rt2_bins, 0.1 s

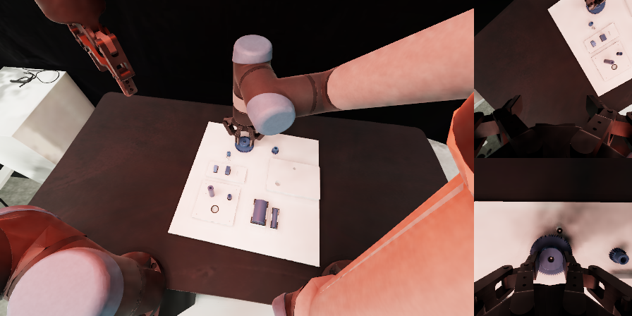R 403 1 40, -1 0 -100, -17 -99 0, 31. L 332 248 309, 2 1 -100, -67 -74 -2, 85. Camera 26 23 548, 52 0 -85, 3 -100 2

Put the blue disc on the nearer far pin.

0 128 128 128 128 128 128 241 128 128 128 128 128 128 0
